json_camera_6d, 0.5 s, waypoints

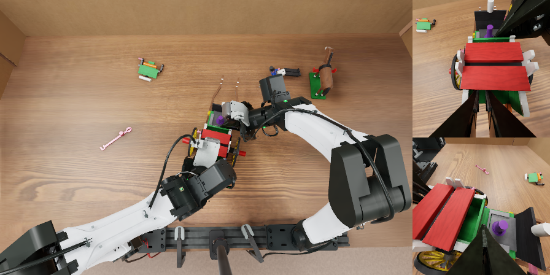R 56 -33 727, -82 18 55, 1 -95 33, 0. L -1 59 696, 13 -40 91, 97 22 -4, 13. Camera 791, 0 -32 -95
{"right": {"position": [0.056, -0.033, 0.727], "rotation": [-0.577, -0.271, -0.770, 0.009, -0.945, 0.326], "gripper": 0.000}, "left": {"position": [-0.001, 0.059, 0.696], "rotation": [0.181, -0.888, -0.423, 0.975, 0.220, -0.044], "gripper": 0.013}}

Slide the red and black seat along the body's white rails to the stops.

{"right": {"position": [0.055, -0.033, 0.726], "rotation": [-0.581, -0.274, -0.767, 0.011, -0.944, 0.328], "gripper": 0.000}, "left": {"position": [0.010, 0.044, 0.684], "rotation": [0.149, -0.881, -0.449, 0.976, 0.205, -0.078], "gripper": 0.012}}
